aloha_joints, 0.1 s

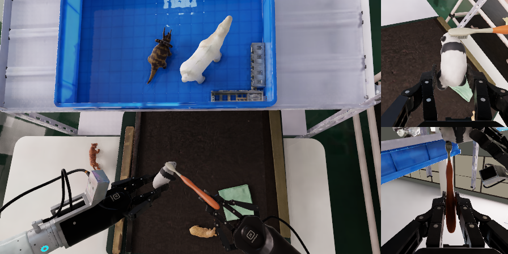R joints 36 -55 -57 62 10 -55 116, 418 28 349, 58 81 9, -81 58 5, 13. L joints -66 25 73 -72 20 41 -16, 445 151 268, 49 -72 -49, -55 -69 47, 41. Camera 446 8 895, 23 11 -97, 7 -99 -10
[-1.151, 0.444, 1.277, -1.254, 0.349, 0.716, -0.283, 0.42, 0.633, -0.968, -0.993, 1.083, 0.179, -0.961, 2.021, 0.13]

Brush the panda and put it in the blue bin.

[-1.151, 0.444, 1.277, -1.254, 0.349, 0.716, -0.283, 0.00, 0.659, -1.029, -1.002, 1.021, 0.168, -0.960, 2.017, 0.00]
